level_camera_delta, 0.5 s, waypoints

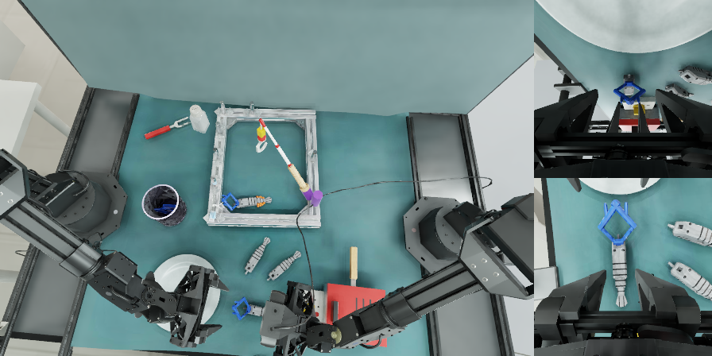R 11 752 -43, -60 79 13, 22 1 98, 36. L -106 731 -28, 54 84 -9, 18 -1 98, 71. Camera 802, 1 93 36, 100 -1 0

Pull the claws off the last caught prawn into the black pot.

R494503497504494502501 L506493498499500498501
